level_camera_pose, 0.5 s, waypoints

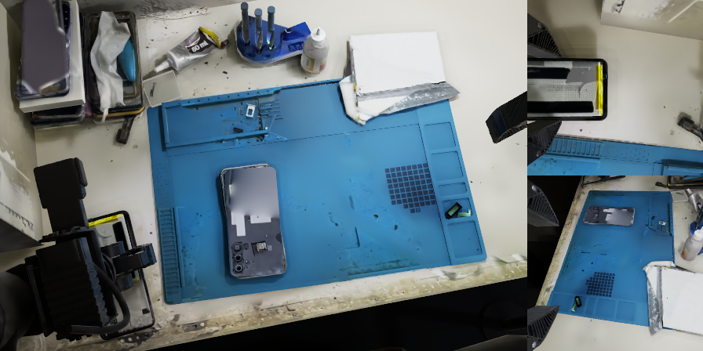R 280 646 244, -48 87 -12, 84 50 21, 89. L -200 825 128, -8 97 24, 96 1 28, 72. Camera 852, 0 96 29, 100 0 0
R570662311452587488584550521089 L450706282492597524596501528072

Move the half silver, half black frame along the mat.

L494701299498598521599498517066
